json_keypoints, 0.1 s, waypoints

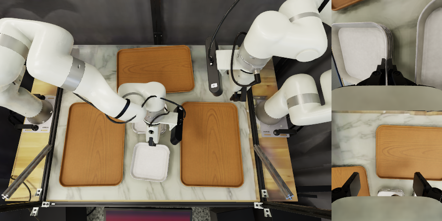R -5 -281 295, 2 -1 -100, -100 -2 -2, 89. L -150 0 48, -41 6 -91, 90 -10 -42, 3. Camera -328 -59 954, 34 0 -94, 1 -100 0
{"right": {"points": [-6.4, -280.2, 414.9, 49.9, -280.4, 295.8, -58.9, -282.4, 294.1]}, "left": {"points": [-99.9, -7.0, 157.0, -139.2, -0.9, 43.2, -160.0, 1.3, 52.9]}}

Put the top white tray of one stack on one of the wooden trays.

{"left": {"points": [-110.1, 11.6, 213.8, -150.6, 22.6, 100.9, -168.2, 27.0, 109.4]}}
